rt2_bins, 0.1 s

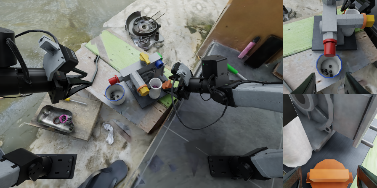R 313 -121 189, 33 74 -58, 91 -41 0, 65. L 243 164 357, 39 -67 -63, -86 -50 0, 34. Camera 54 0 692, 39 0 -92, 0 -100 0

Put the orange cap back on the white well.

0 128 128 128 128 128 128 94 128 128 128 128 128 128 167
